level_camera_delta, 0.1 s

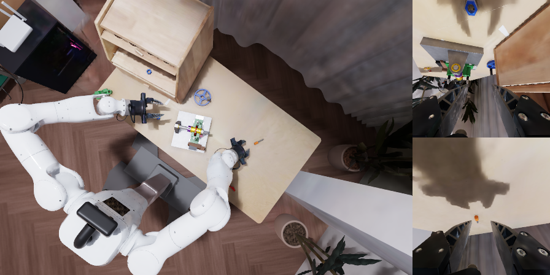R 217 1225 18, 59 75 29, -41 -3 91, 40. L -228 1116 201, 84 53 6, -6 0 100, 46. Camera 1280, 0 100 5, 100 0 0

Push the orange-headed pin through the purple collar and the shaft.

R509503498501497496501 L500500500500500500501
